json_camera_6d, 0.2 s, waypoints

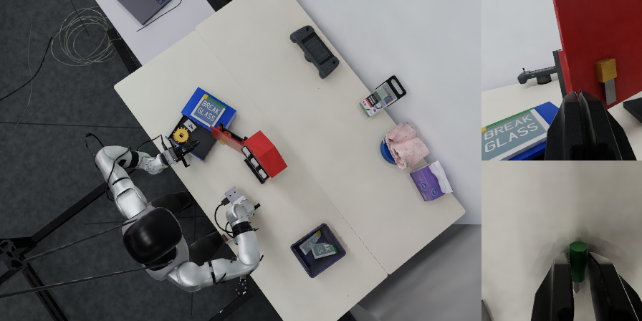R 15 186 1481, -1 16 99, 80 -60 10, 10. L -152 -59 1387, 88 -44 -16, 45 89 6, 0. Camera 1504, 0 -15 -99
{"right": {"position": [0.015, 0.186, 1.481], "rotation": [-0.605, -0.787, 0.120, 0.796, -0.597, 0.102], "gripper": 0.010}, "left": {"position": [-0.152, -0.059, 1.387], "rotation": [-0.113, 0.121, -0.986, 0.452, 0.890, 0.058], "gripper": 0.000}}

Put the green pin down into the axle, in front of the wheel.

{"right": {"position": [0.015, 0.185, 1.481], "rotation": [-0.606, -0.786, 0.121, 0.796, -0.597, 0.099], "gripper": 0.000}, "left": {"position": [-0.152, -0.059, 1.387], "rotation": [-0.113, 0.121, -0.986, 0.452, 0.890, 0.057], "gripper": 0.000}}
